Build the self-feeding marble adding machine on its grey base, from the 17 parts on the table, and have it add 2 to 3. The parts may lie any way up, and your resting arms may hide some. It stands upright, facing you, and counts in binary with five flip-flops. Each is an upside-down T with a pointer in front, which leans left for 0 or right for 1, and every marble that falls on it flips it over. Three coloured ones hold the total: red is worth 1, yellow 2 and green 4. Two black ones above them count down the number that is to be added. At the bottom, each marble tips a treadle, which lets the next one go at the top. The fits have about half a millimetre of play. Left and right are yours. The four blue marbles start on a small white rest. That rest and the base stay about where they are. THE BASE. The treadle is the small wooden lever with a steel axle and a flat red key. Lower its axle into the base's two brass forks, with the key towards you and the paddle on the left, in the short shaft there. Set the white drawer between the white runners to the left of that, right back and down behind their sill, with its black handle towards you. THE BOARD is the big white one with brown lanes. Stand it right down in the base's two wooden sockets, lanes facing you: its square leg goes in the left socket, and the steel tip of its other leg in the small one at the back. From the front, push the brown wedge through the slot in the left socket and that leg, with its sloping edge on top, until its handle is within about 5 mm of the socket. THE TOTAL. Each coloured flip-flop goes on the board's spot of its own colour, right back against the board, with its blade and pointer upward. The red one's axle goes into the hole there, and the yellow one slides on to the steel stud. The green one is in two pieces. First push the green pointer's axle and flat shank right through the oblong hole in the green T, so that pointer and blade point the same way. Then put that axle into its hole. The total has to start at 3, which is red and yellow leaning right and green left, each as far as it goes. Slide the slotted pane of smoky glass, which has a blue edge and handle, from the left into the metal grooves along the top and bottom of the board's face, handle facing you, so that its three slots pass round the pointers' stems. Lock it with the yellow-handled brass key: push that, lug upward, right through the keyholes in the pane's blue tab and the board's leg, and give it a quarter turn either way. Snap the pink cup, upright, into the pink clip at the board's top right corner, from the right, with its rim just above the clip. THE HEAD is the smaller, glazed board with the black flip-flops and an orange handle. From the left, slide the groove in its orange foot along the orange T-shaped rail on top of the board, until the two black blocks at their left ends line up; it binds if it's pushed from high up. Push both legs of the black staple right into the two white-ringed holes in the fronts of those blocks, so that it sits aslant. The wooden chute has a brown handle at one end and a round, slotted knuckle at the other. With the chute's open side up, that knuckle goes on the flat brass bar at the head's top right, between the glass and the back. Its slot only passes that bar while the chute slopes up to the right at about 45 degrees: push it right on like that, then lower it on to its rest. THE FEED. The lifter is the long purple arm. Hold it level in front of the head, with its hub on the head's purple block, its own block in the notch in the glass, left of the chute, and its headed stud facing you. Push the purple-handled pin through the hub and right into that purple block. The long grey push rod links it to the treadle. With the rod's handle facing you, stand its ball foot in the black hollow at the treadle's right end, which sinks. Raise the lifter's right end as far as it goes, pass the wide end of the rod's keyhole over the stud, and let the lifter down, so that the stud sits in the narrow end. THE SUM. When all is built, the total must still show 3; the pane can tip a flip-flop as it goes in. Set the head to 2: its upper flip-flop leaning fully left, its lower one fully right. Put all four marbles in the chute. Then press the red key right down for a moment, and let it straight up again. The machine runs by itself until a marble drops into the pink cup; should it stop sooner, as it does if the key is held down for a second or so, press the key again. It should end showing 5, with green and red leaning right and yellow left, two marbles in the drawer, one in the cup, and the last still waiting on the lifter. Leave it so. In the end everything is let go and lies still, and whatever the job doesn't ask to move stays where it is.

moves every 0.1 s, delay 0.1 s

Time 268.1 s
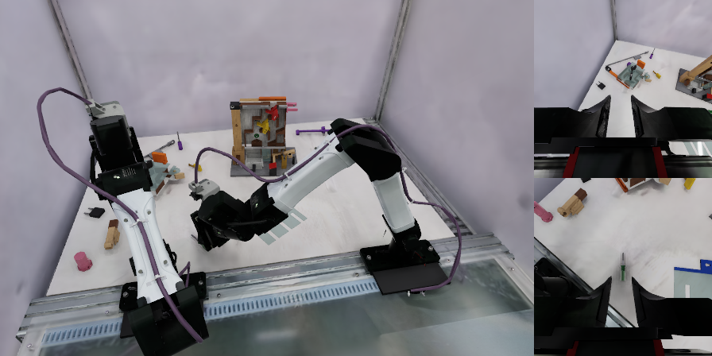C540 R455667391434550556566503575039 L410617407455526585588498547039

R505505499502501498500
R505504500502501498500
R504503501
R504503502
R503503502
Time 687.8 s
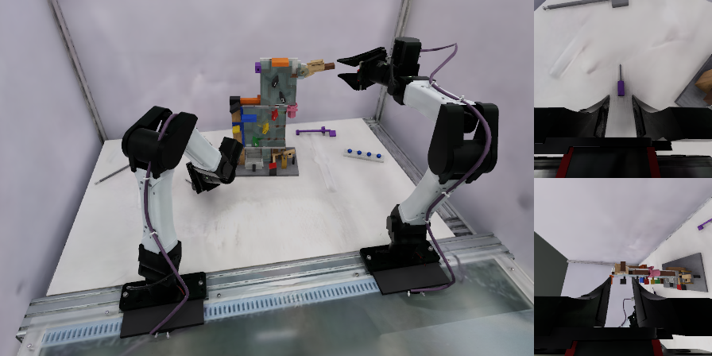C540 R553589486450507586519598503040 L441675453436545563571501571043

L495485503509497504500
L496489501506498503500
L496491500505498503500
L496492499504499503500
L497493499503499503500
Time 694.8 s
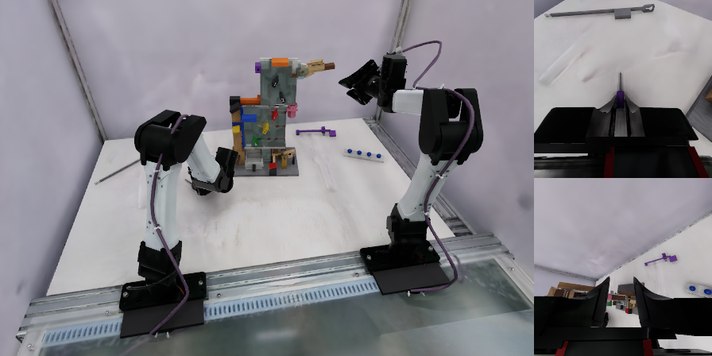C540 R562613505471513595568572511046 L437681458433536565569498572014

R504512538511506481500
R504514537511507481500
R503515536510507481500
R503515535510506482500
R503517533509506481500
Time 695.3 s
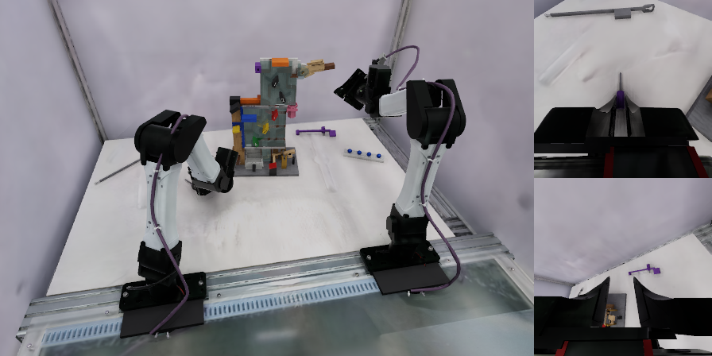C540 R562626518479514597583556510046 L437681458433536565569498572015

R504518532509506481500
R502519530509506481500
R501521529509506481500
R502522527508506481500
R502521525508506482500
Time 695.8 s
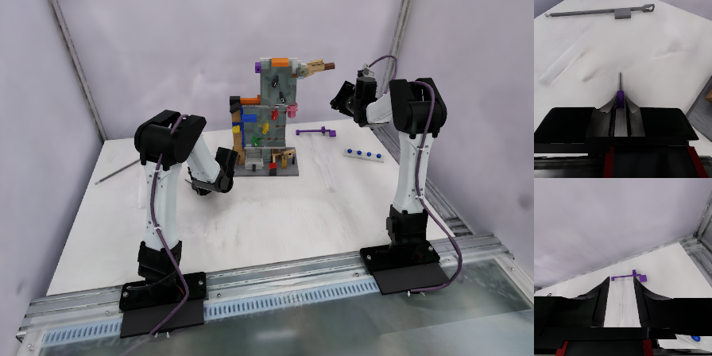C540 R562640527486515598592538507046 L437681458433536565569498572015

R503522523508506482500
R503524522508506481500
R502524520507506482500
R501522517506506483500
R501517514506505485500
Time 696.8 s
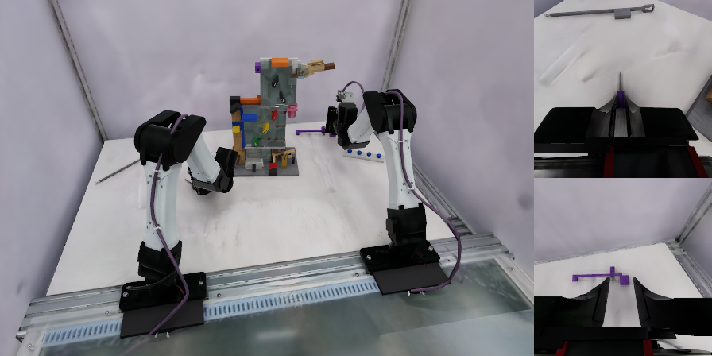C540 R564665536500514599600503500046 L437680458433536565569498572015

R500499505504502495500
R500500505503502496500
R500501504503502496500
R499502504502501496500
R498500504503501497500
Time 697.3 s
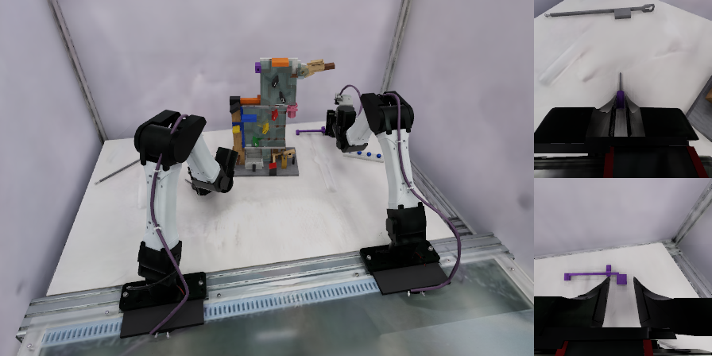C540 R565669536502514599600497498046 L437681458433536565569498572015

R497497504503500498500
R497495504503500499500
R496493504503500499500
R496493504503500499500
R496493504503500500500
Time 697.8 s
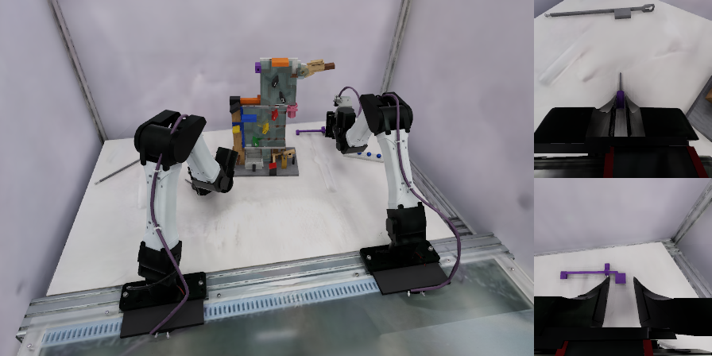C540 R565669536503513599600496498046 L437681458433536565569498572015

R497494503
R498498502
hold
hold
hold
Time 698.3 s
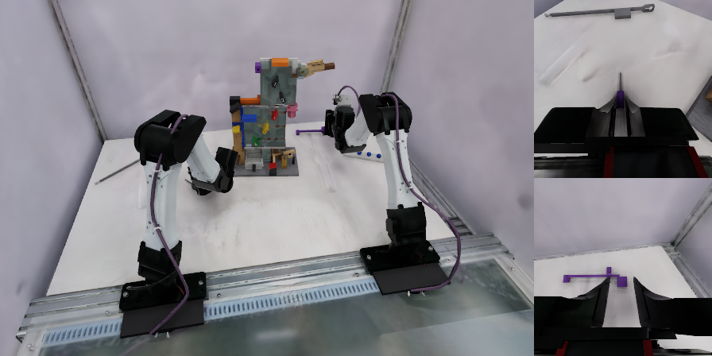C540 R564668537503511599600496498046 L437681458433536565569498572015

hold
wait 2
R501507502501500500500
R501514504503500499500
R502517505503500499500
R502518504
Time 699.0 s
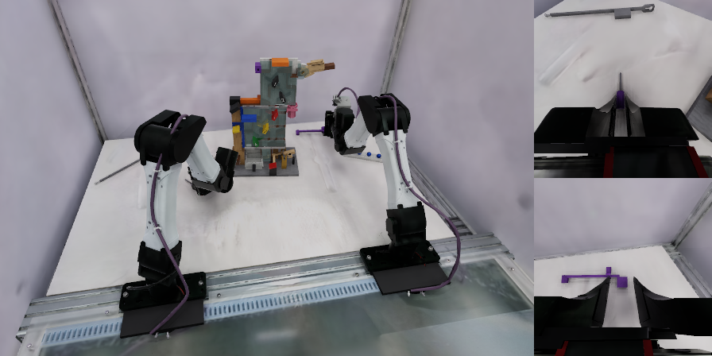C540 R564670538503510600600496498046 L437681458433536565569498572015

R502512504
R502502506503500500500
R502499506503500501500
R503502504
R503505503
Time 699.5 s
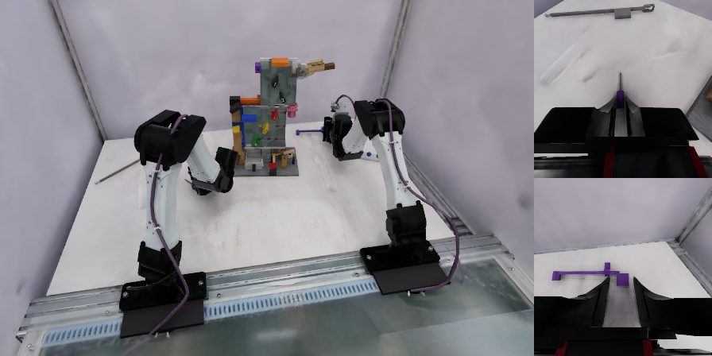C540 R564675539503509600600495498046 L437681458433536565569498572015

R504506503
R504506503
R504505503
R503503502
R503502501
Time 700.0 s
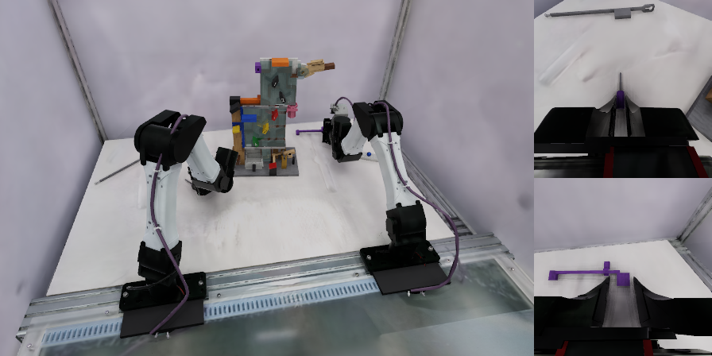C540 R564678540503509600600495498046 L437681458433536565569498572015

R503501501
R504500501
R504500501
R502500500
hold
R502501500
R502501500
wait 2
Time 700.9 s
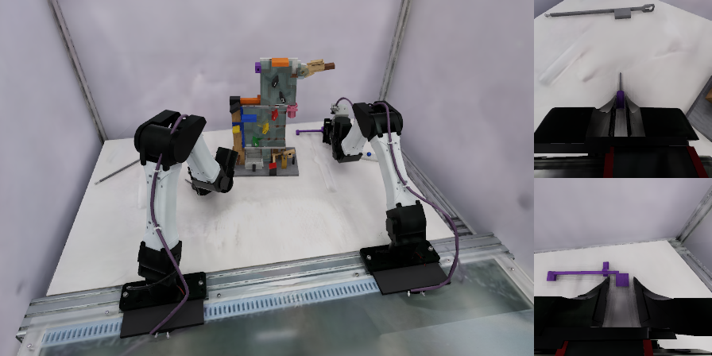C540 R564678540503508600600495497046 L437681458433536565569498572015

hold
hold
hold
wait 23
R500501500500500500460
R500501500500500500460
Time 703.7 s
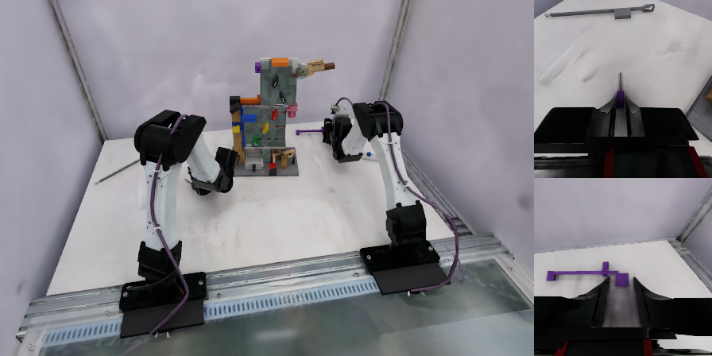C540 R564678540503508600600495498040 L437680458433536565569498572015

R500501500500500500467
R501501500500500500476
R500501500500500500475
R500500500500500500475
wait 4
R501490498
R501479496499500499490
R502467496
R502455497500499499490
R502441502505499499490
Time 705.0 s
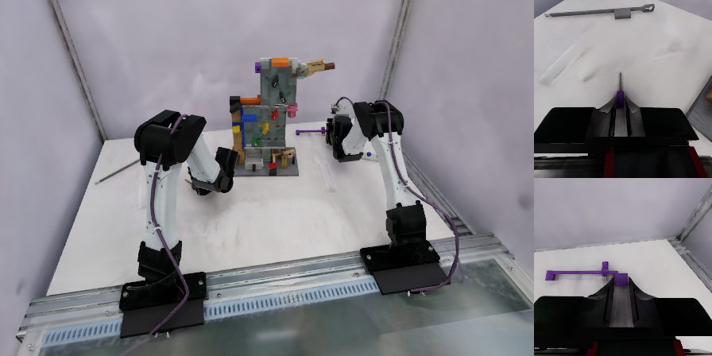C540 R564677539503511599600495498026 L437680458433536565569498572015

R503430507511499500490
R504439507511499500490
R505439508512500499490
R505434510515500499490
R503434510515500499490
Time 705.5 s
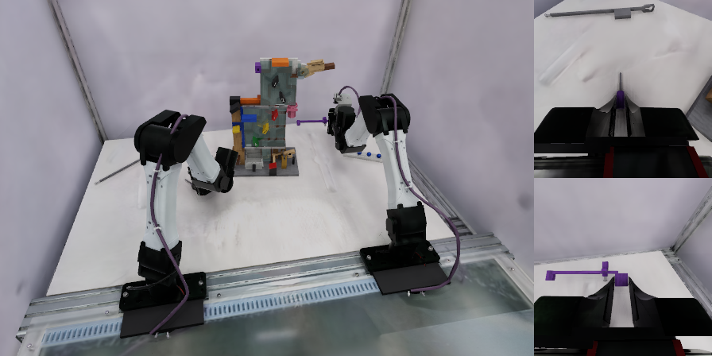C540 R565666540502506600600495498026 L437680458433536565569498572015

R504421510518500500490
R504426508516500500490
R506418507518500500490
R505427506516500499490
R506422505518500499490
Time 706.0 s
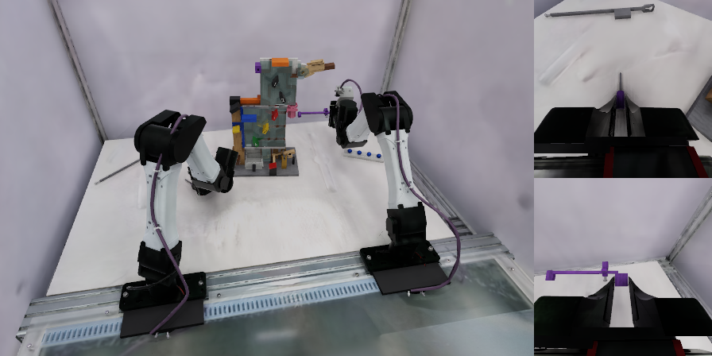C540 R566656543502498600600496498026 L437680458433536565569498572015

R505431503516500499490
R505424502517500499490
R506415501519500499490
R506420500518500499490
R505429500516500499490
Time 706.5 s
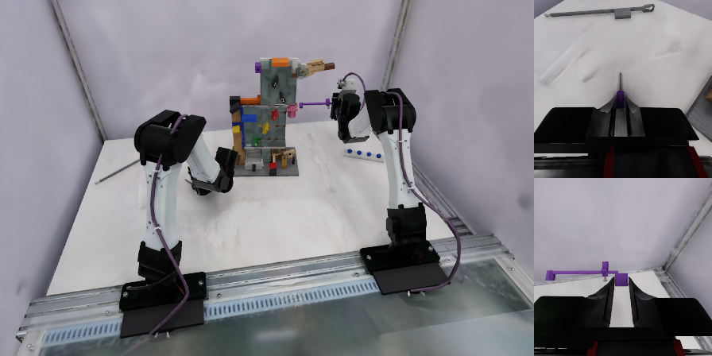C540 R567646544501490599600495498026 L437680458433536565569498572015

R505426498517500499490
R504437498514500499490
R495430497515498499490
R487420497515496499490
R487424497515496499490
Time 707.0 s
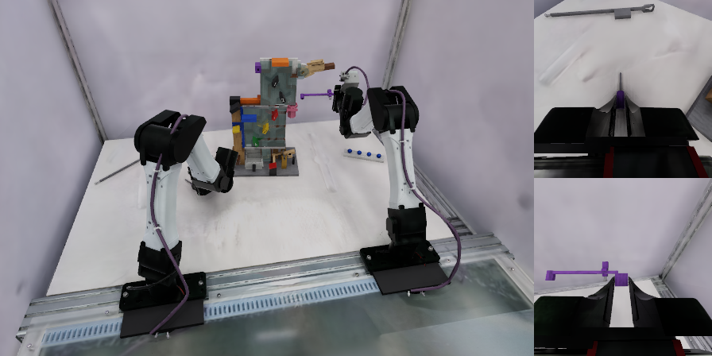C540 R567638544500483599600495499026 L437680458433536565569498572015

R484423496514496499490
R482424493514496499490
R480423492514495499490
R481419491514495499490
R487429491512496499490
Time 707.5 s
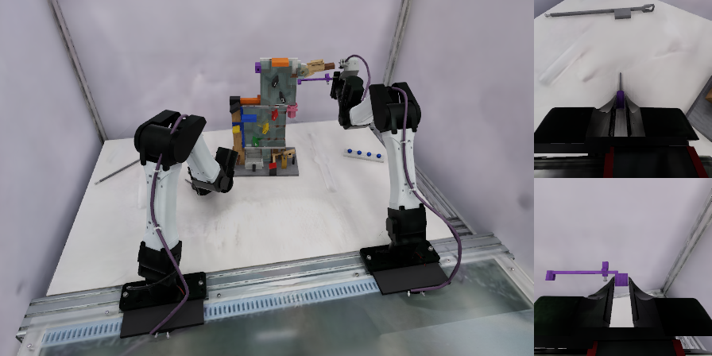C540 R563623545497473596600495502026 L437680458433536565569498572015

R492441491510497499490
R491441489510497498490
R489437487511497498490
R486425485513496498490
R488428485513497499490
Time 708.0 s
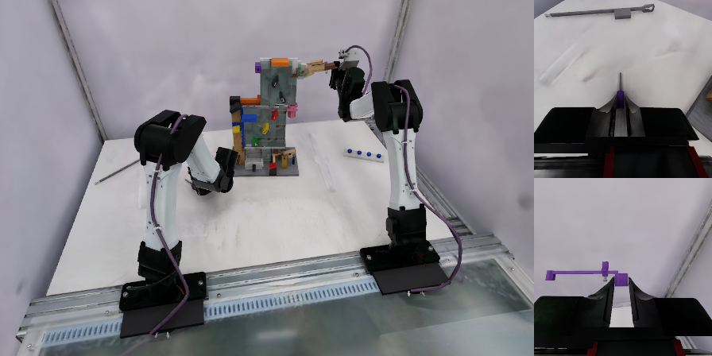C540 R560613544494467594600495505026 L437680458433536565569498572015

R491437486511497499490
R491438484511497499490
R490436483511497499490
R489432482512497499490
R487422477514496499490
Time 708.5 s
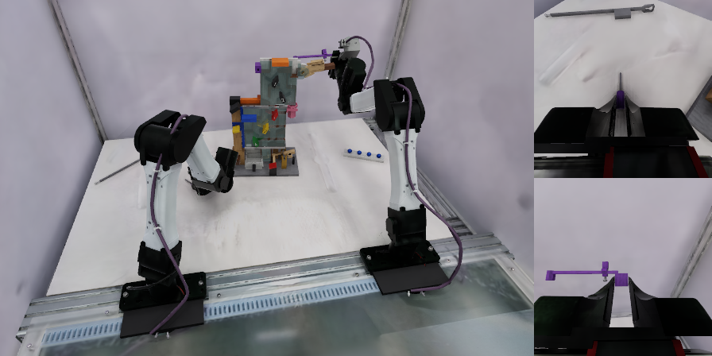C540 R558602543491460591600495507026 L437680458433536565569498572015

R490430478513497499490
R490429476513497499490
R492435477512497499490
R490432475512497499490
R489427472513497499490
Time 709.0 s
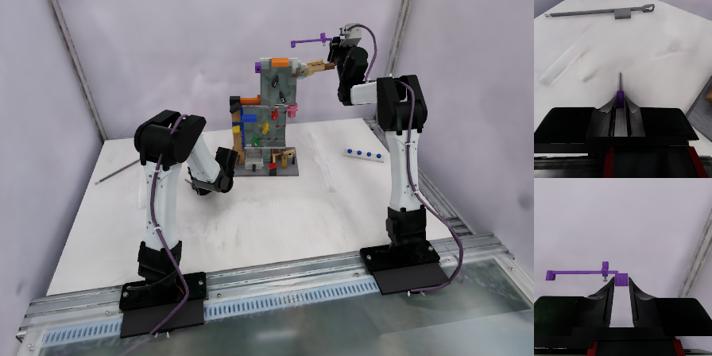C540 R555587540488451586599494510026 L437680458433536565569498572015

R490428471513497499490
R490425468514497499490
R491425466513497498490
R493435470511497498490
R485439468507495501490
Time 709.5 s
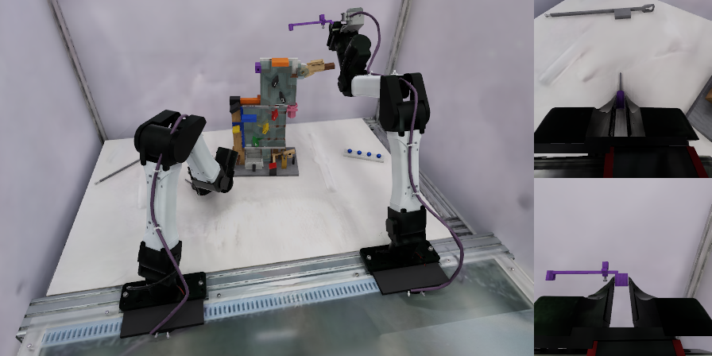C540 R551570534485441579599493513026 L437680458433536565569498572015

R477443467503492504490
R478454472501493504490
R474455469497492505490
R474458468494492505490
R475462469492493505490
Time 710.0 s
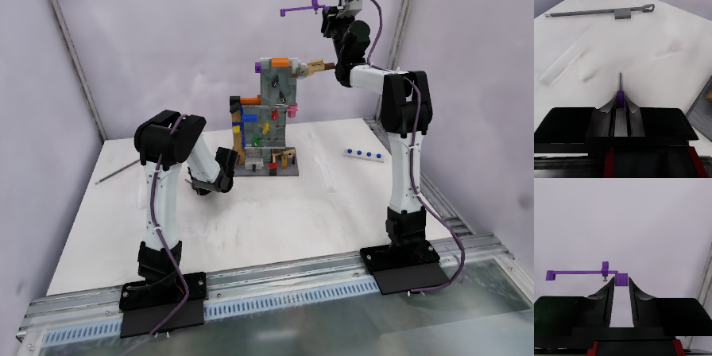C540 R543560528480440578598494521026 L437680458433536565569498572015

R472463464491492506490
R472466461489492506490
R475472462487492505490
R475476459485492505490 L503489502501500499490
R476481457484492504490 L505477504502501498490
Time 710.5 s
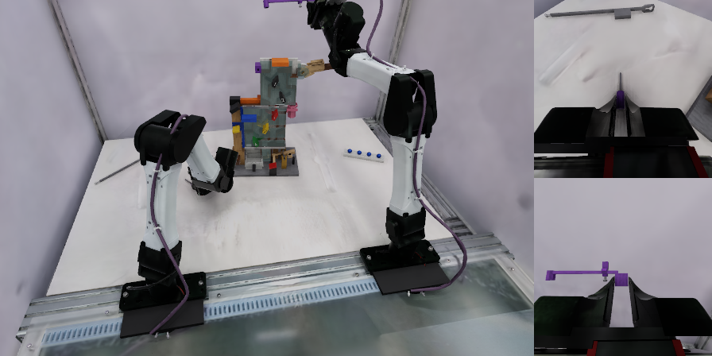C540 R530553519472450582594501533026 L437680458433536565569498572015

R480485460484493504490 L506471505503501498490
R482488457484493503490 L511464502504503495490
R484490454483494503490 L515465497503505493490
R487492454484495502490 L517469493501506492490
R489491449484495502490 L525471492502509489490
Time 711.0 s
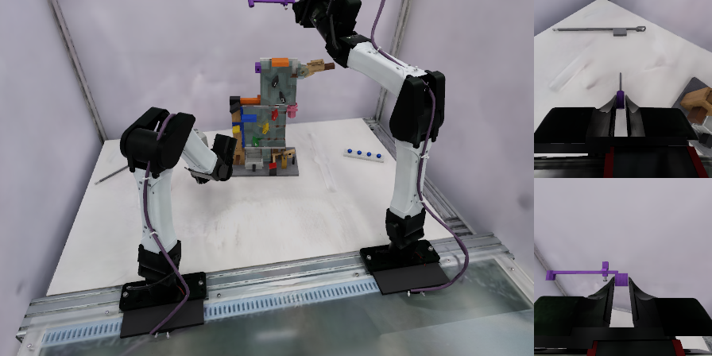C540 R518553507463466587590510542026 L438667459434534567569491572014

R492492447484495501490 L530474492503511487490
R497494450484496501490 L530479492502511486490
R500500449483497500490 L531478491503512484490
R504507449481498499490 L533477491503513483490
R506511455482500498490 L531480493503512485490
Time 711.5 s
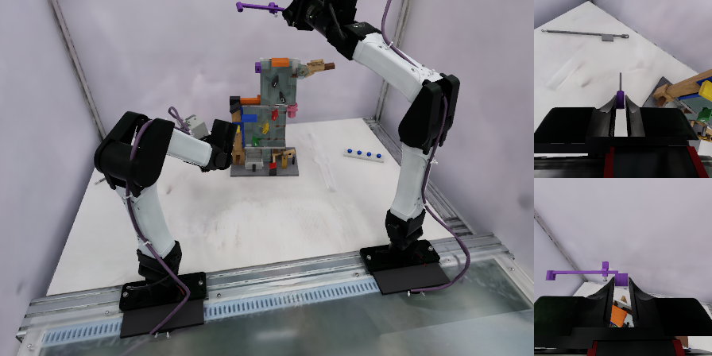C540 R511555490454487588586519547026 L446651457447537577573474563014

R510512454483501498490 L533478494503512484490
R513513453483501497490 L533478494503512484490
R515513453483501497490 L533479494503512485490
R518512450484502496490 L534476493504513484490
R521512449485502495490 L534476493504513484490
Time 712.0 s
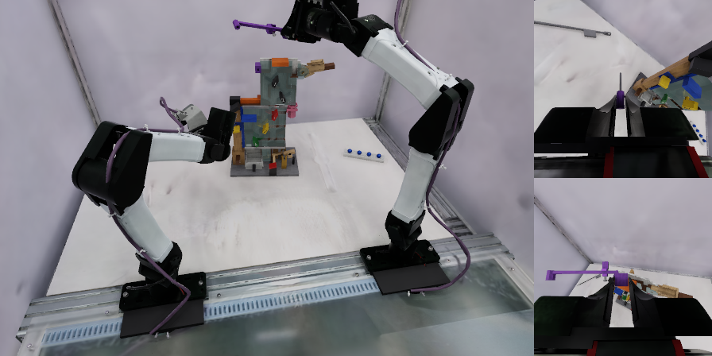C540 R510563475452509587586523545026 L454640454462537585574457552014

R523513448485502495490 L534475494504513484490
R528514449485503494490 L535474494504513484490
R531514452486504493490 L536473494505513484490
R531514456487505493490 L534475494504513484490
R527509467491505495490 L528484495503511488490
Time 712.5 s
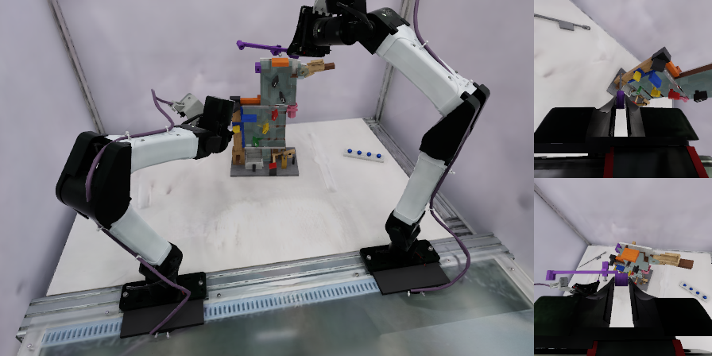C540 R514570461452528583588524542026 L462629452475535591571442541015

R524511483493507495490 L524488497502509490490
R521511496496508495490 L522492498501508492490
R519511502497508495490 L522493499501508492490
R516511504498508495490 L520492499501508493490
R514512505498507495490 L518493499501507493490
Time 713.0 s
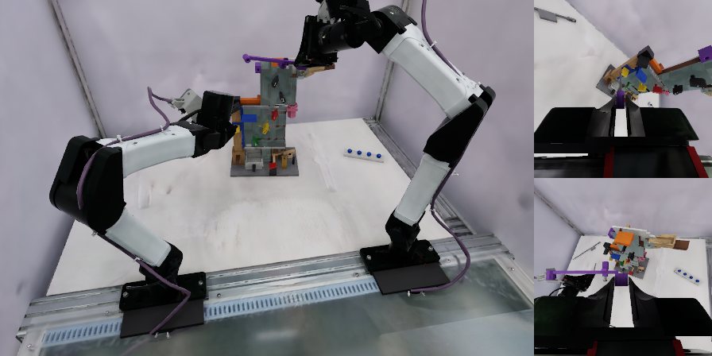C540 R518575456457537582590522537026 L466623451483533593567435535015

R513514506497507495490 L518493499501507494490
R512515507497507495490 L517494499501507494490
R511515507497507495490 L517495499501507495490
R511515506497507495490 L516495499501506495490
R511514506498506495490 L516494499501506495490
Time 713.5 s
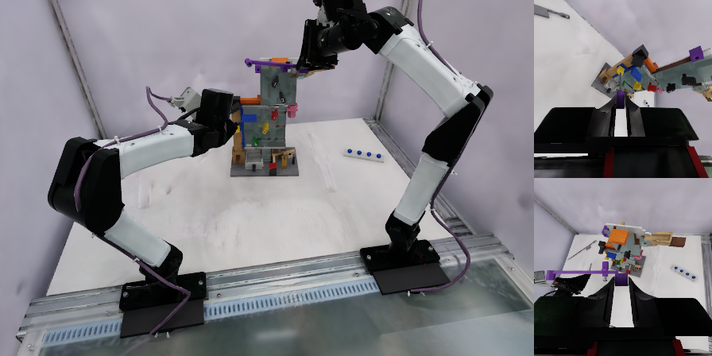C540 R519578458461540583592520533026 L468621451487532594566432533015

R511511504498506496490 L516495499501506495490
R510508503499505497490 L514496500501506496490
R509505502500504498490 L513497500501505496490
R509504502500504498490 L513498500500505497490
R509503502500504498490 L513499500500505497490
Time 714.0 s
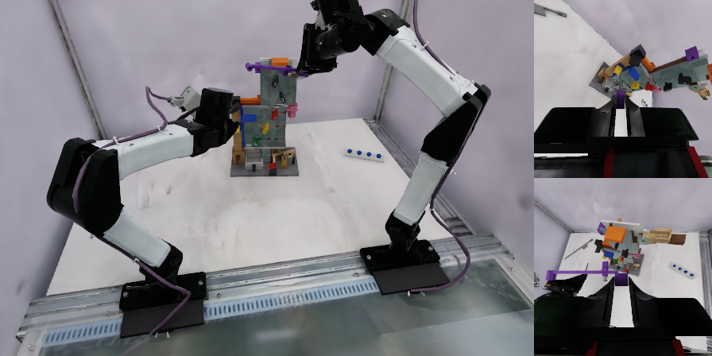C540 R520581459464543583593518531026 L469620451488531594565431532015

R509500502501504499490 L513499500500505497490
R508500501501504499490 L511499500500504497490
R507500500 L508500501500503498490
R505498499 L505500502
R503497498 L503500502
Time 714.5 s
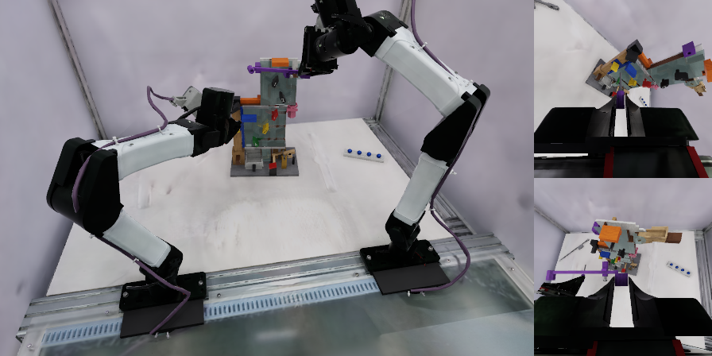C540 R521582460467544584595516528026 L471620450492532595564429529015

R502497498 L501501502
R502497497 L500501502
R501497497 L500502502
R500499498 L500502501
hold
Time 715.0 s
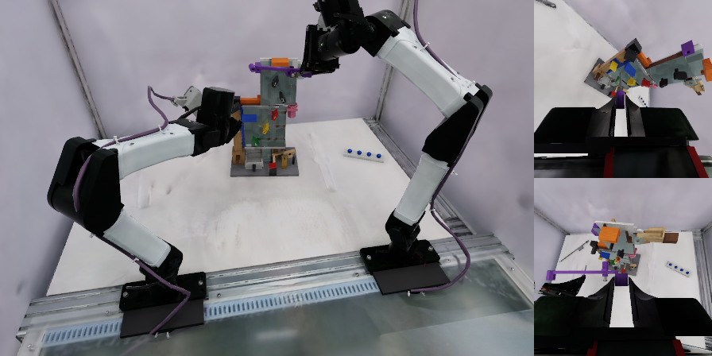C540 R522581459468542585595517528026 L472620451493532595564429529015

hold
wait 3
R502506506498503497490 L506488498503502496490
R506511511497507495490 L513476496505505492490
R508516516497511493490 L519464495508507488490
R509518521497514492490 L523453494510508485490
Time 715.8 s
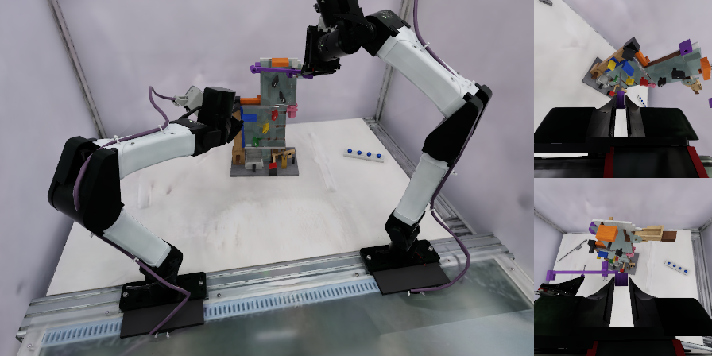C540 R523583460471545585596515525026 L474619450496531595563427527014

R509517522498515490490 L524448491511509482490
R509513521499514490490 L524449490511510482490
R508509518500513491490 L522455490510509484490
R507505512501510494490 L515469492507507488490
R505502509502508495490 L514473493506506490490
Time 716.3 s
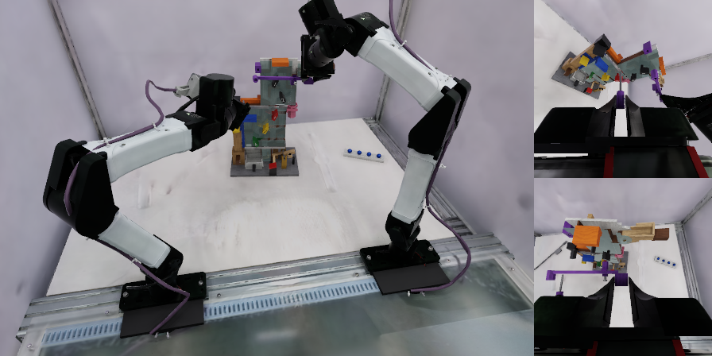C540 R525590466488550586599504511026 L482604449509520598551415513014

R504499507502506496490 L511475494505506491490
R502499508502505496490 L512473493505506491490
R500500507501504497490 L511473494505505491490
R499501506501503497490 L509477494505505492490
R499501505501503497490 L508481494504504493490
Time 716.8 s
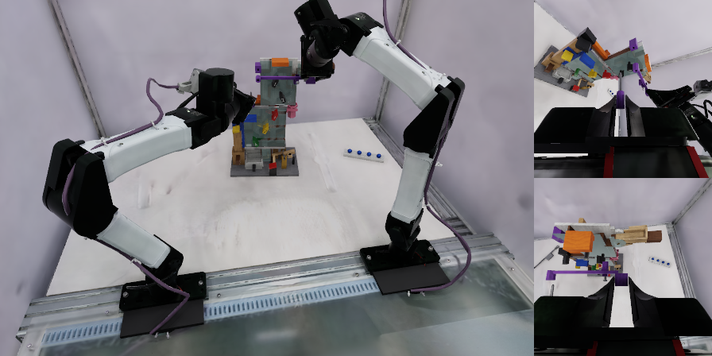C540 R526590469496549587600500505026 L487598448515514598543410506014

R499499505501503497490 L506482495504504494490
R498499505501503498490 L505484495503503495490
R497500504 L506486496503503495490
R497501502 L508489497502504495490
R498500502 L507491498502503496490
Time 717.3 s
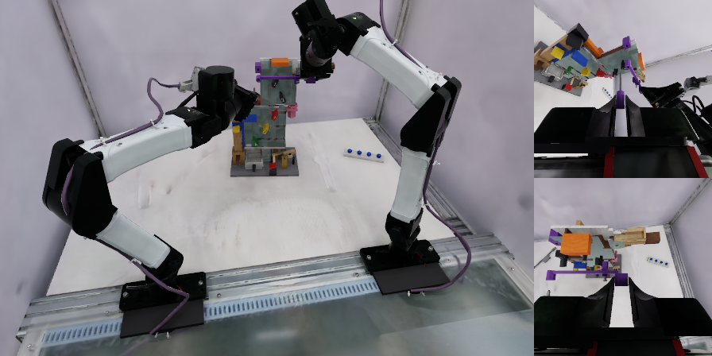C540 R527590470498548588600499503026 L488595447518512598540408504015

R497500502 L505493498501503497490
R497501501 L504494499501502498490
R498501501 L503495499
L503495499
L503496499
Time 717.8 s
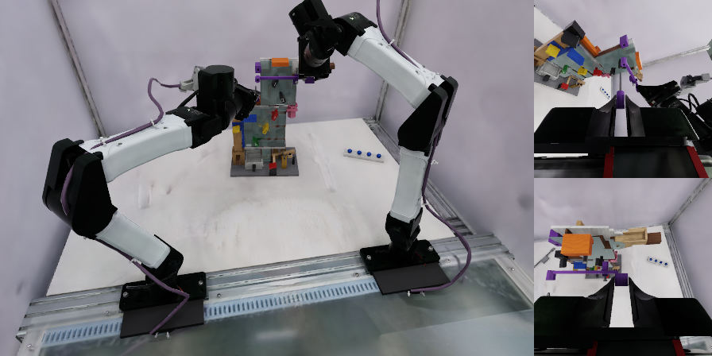C540 R526590470499548588600498502026 L489594447519511598538408503015

L503496499
L502498499
hold
hold
hold
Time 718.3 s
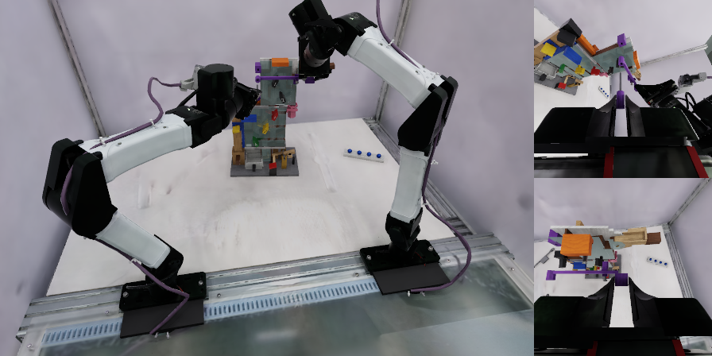C540 R526590470499548588600498502026 L490593447520510597537407502015

hold
R501499503
R501499506
R501499507
R501499509
R501499510
R501499509500499499490
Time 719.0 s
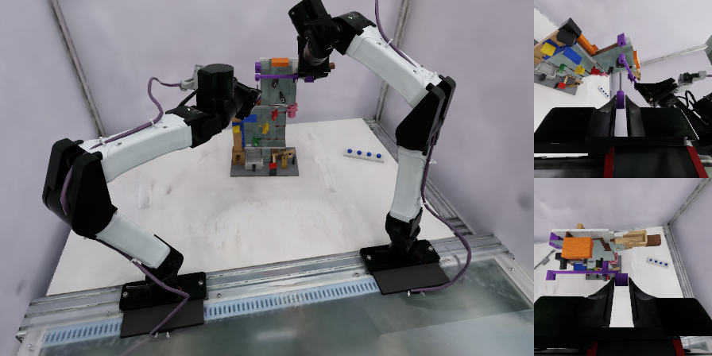C540 R526590472500547588600499500026 L490593447521510597537407502015

R500500506
R499501503499497499490
R499500502499497499490
hold
R499501501
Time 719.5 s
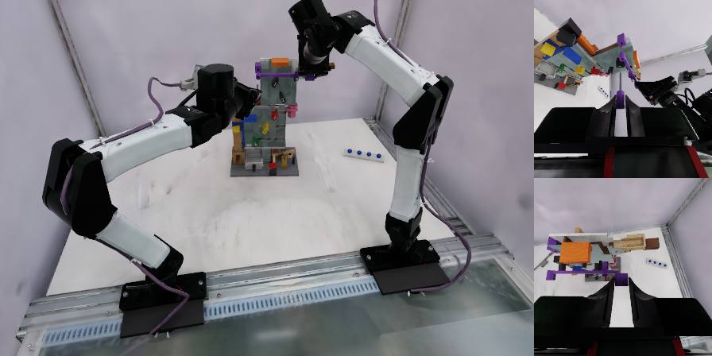C540 R526589473501547588600498500026 L490593447521510597537407502015

R499502501
R499502501
R499501500
R498501500
hold
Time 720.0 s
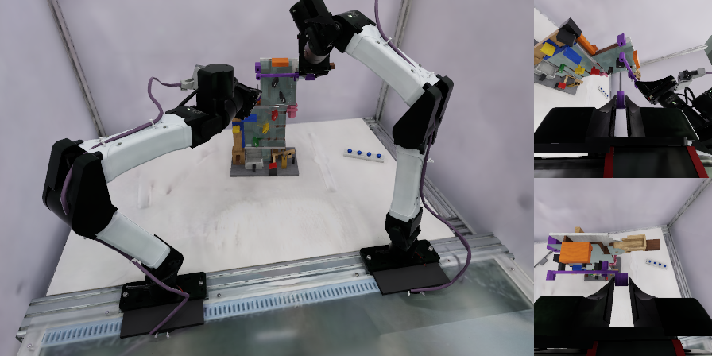C540 R526590473499548588600497502026 L490593447521510597537407502015

hold
R499500503
R500500505
R500500508
R499499509
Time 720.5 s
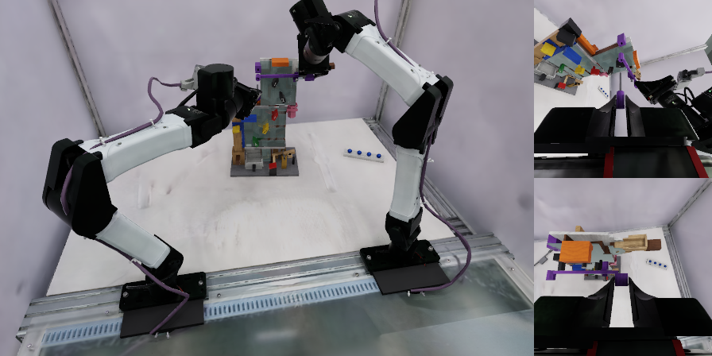C540 R526590474499549587600497503026 L490593447521510597537407502015

R498497507
R498496504
R499495502
R499495502
R499495502
R499495502
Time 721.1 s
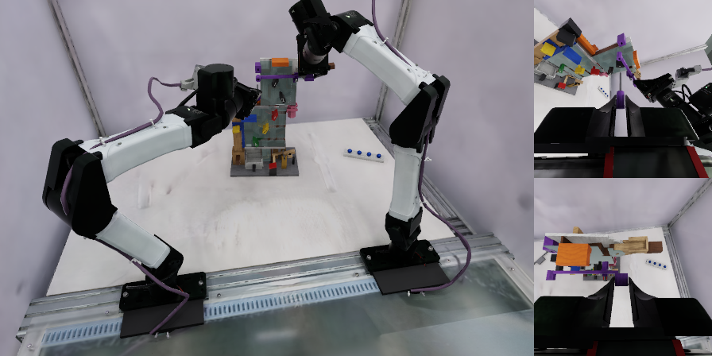C540 R526591475499549587600496503026 L490593447521510597537407502015

R499496502
R499498501
hold
hold
R500501502
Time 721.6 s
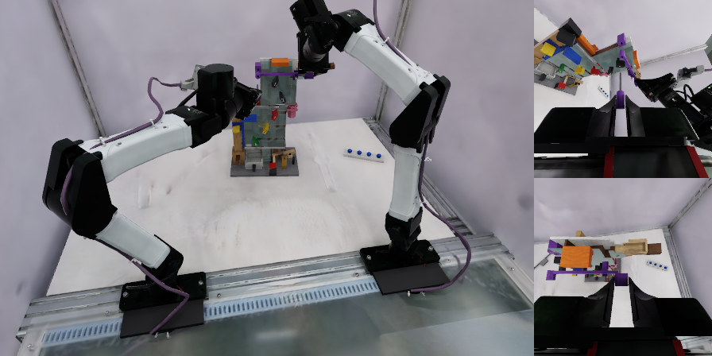C540 R526589476499548588600498503026 L490593447521510597537407502015

R500501504
R500501505
R500500506
R500500503
hold
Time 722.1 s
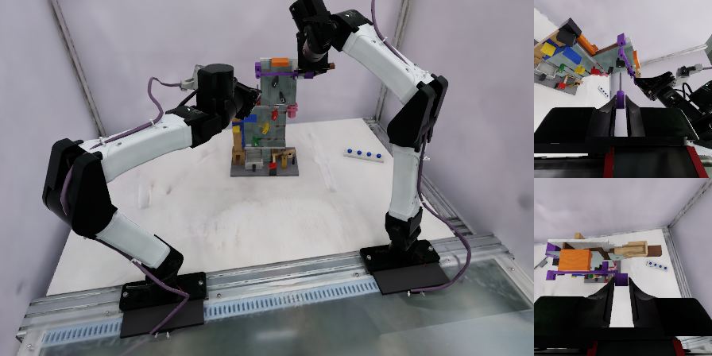C540 R526590477500548588600497502026 L490593447521510597537407502015

hold
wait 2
R500500502
R500499504
R500499507
R500499508
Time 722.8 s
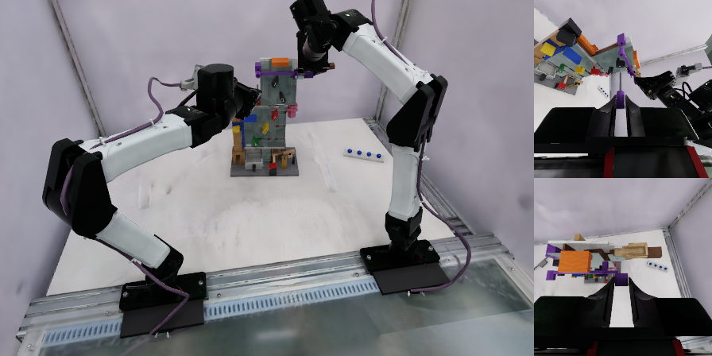C540 R526589478499548588600498502026 L490593447521510597537407502015

R499501508
R499501507
R499500505
R499500503
hold
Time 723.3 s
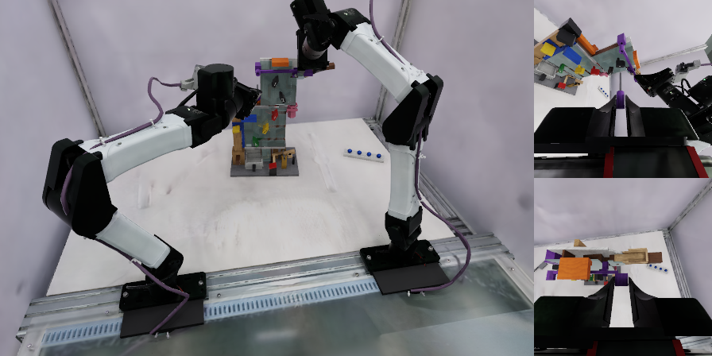C540 R526589481499548588600498502026 L490593447521510597537407502015

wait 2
R500500503
R500500505
R500501507
R500502507
R499501507
